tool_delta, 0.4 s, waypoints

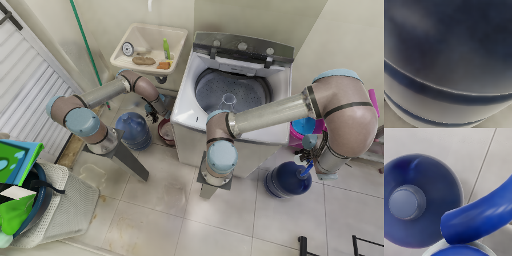R 701 1094 333, -1 100 0, -99 -1 -11, 67. L -405 1553 863, -44 87 -21, -67 -16 72, 87. Camera 1788, 0 89 45, 100 0 0

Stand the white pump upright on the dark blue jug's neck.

R511492574501500501460 L493517525500517500500
